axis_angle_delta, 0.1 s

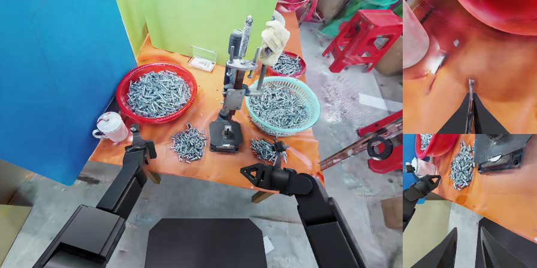R 393 -117 129, 41 69 -60, 10 -69 -72, 29. L 541 256 14, 67 15 -72, 22 -98 -1, 4. Base. Camera 217 24 674, 50 0 -87, 0 -100 0

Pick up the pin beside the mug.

right position: 1.2 0.1 1.1; rotation: 0.58 0.65 0.49 1.7; gripper: 3.0
left position: 0.8 -0.9 2.3; rotation: -0.62 -0.51 -0.60 2.2; gripper: 0.0
base: 0.0 0.0 0.0
